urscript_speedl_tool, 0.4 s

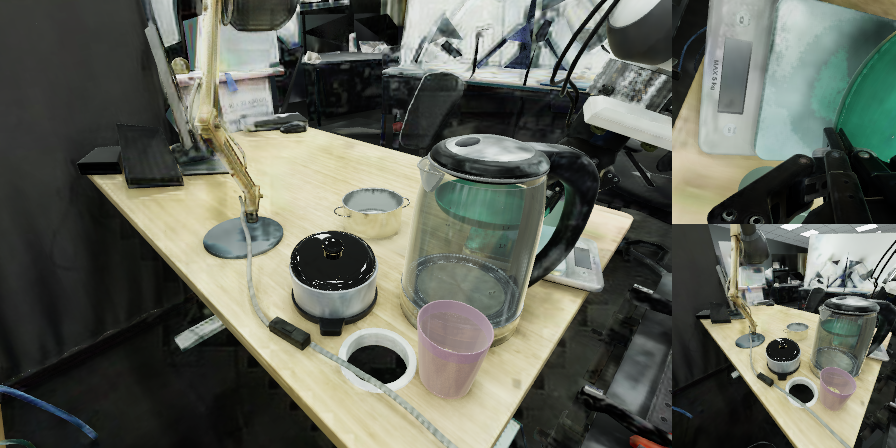R 349 263 521, -26 96 8, -92 -27 29, 3. Camera 349, -1 49 87, 100 2 0

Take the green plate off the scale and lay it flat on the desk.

speedl(in_tool([0.000, 0.001, -0.003, 0.00, 0.00, 0.00]), a=5)
rq_move(255)
